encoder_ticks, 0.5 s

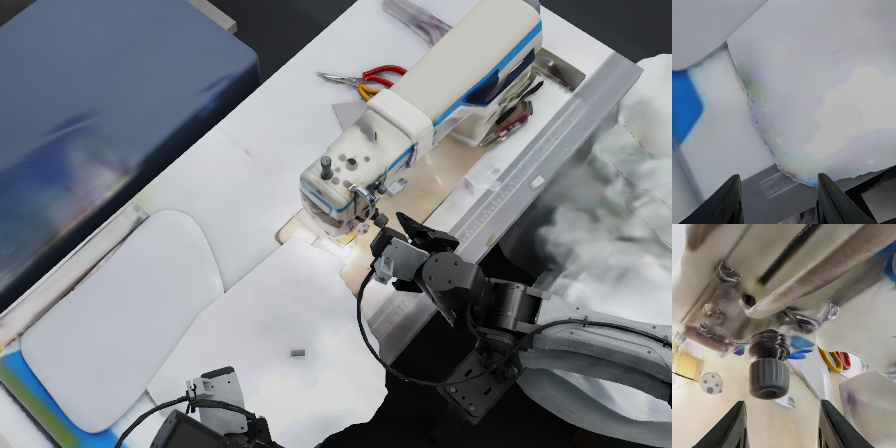R joints 25 20 7 -9 37 -31, 240 -183 126, 92 -23 -31, 4 -74 67, 37. L joints 20 46 54 -72 12 43, 177 213 181, 46 -5 -88, -40 -90 -16, 39. Camera -27 206 1128, 31 -30 -90, -70 -72 0
2332,2279,2123,1950,2467,1697,37,2275,2576,2660,1229,2182,2541,39

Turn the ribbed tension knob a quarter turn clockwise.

2265,2393,2099,2116,2374,1662,38,2275,2576,2660,1229,2182,2541,40
